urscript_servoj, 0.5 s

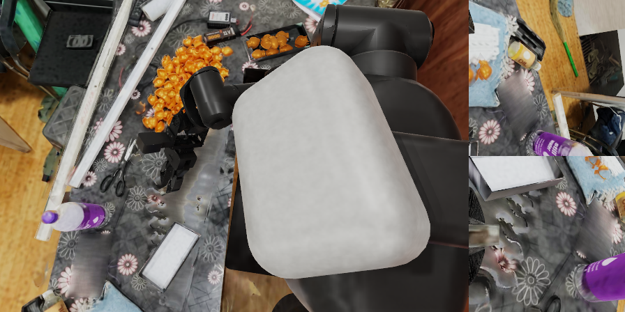R joints -2 -17 19 -124 -17 72 25, 379 -17 98, 33 63 -70, 66 -69 -31, 23. L joints 12 15 46 -131 -18 54 -81, 377 441 252, 75 -33 -57, -39 -92 1, 92. Camera 161 42 900, 3 -23 -97, -99 -14 0
servoj([-0.0270, -0.3050, 0.3371, -2.1555, -0.2957, 1.2638, 0.4315]) # right
rq_move(192) # right
servoj([0.2041, 0.2583, 0.7969, -2.2898, -0.3111, 0.9356, -1.4209]) # left
rq_move(0) # left

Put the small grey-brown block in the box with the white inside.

servoj([-0.3067, -0.2323, 0.7733, -2.0253, -0.3811, 1.3250, 0.1650]) # right
rq_move(223) # right
